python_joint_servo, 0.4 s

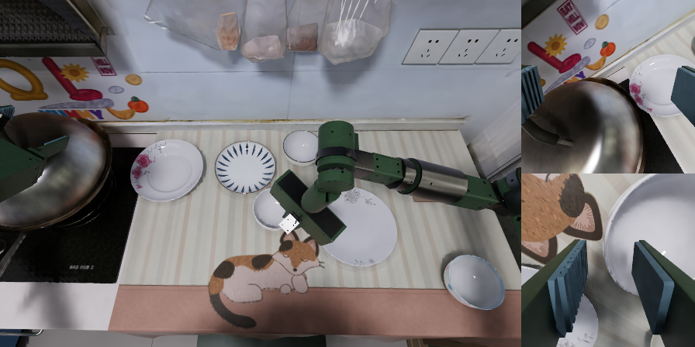R joints -6 79 18 -99 79 100 -49, 407 -80 91, 15 12 -98, 70 69 19, 30. L joints -13 56 -47 -124 -73 123 -39, 456 365 372, 79 -3 -61, -34 -85 -41, 86. Camera 183 -15 718, 49 2 -87, 2 -100 -1
right.servo_j([-0.098, 1.382, 0.322, -1.734, 1.383, 1.753, -0.860])
right.gripper.move(0.030)
left.servo_j([-0.220, 0.971, -0.826, -2.167, -1.266, 2.139, -0.673])
left.gripper.move(0.086)

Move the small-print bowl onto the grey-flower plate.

right.servo_j([-0.145, 1.384, 0.287, -1.728, 1.331, 1.709, -0.872])
